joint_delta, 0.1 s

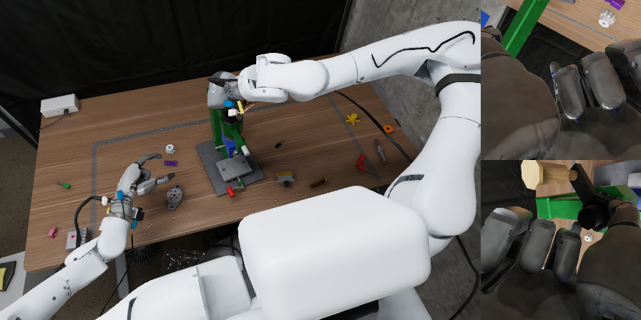R joints 64 -46 -107 -136 -16 -22 53, 485 -11 348, 35 -45 -82, -79 -62 0, 43, tips -66 -136 234, -62 -190 234, -30 -144 134, -9 -147 131, 10 -154 122. L joints 84 87 16 -114 -25 -22 32, 459 219 173, 26 -84 -48, 94 34 -8, 72, tips -70 127 225, -71 215 226, -30 153 127, -9 155 124, 10 161 115. Camera -82 119 993, 52 -14 -84, -27 -96 0

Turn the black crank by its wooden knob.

R500500500500500500500502t500500500i500500500 L844482171530489527500489t502504500i502495501r500500500
